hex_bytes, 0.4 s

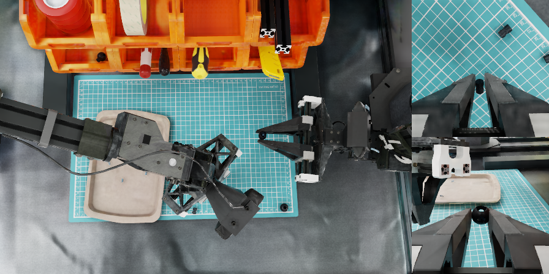R 130 701 134, -100 -1 9, 9 1 100, 13. L 34 757 57, 27 96 -6, -67 15 -73, 6. Camera 800, 3 98 18, 100 -3 0

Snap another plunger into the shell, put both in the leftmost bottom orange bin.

800800800800800800FFF7AD81672F986AC9694FFF
